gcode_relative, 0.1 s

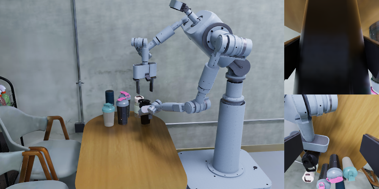R 370 -46 344, 1 1 -100, 92 40 1, 88. L 338 -263 83, 18 -79 -59, 97 24 -1, 80. Camera 590 1770 985, -10 -93 -34, -99 11 0

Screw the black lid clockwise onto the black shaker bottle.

T2 G91 G1 X0.7 Y0.6 Z0.2 A-0.1 B-0.1 C0.1 S39.1
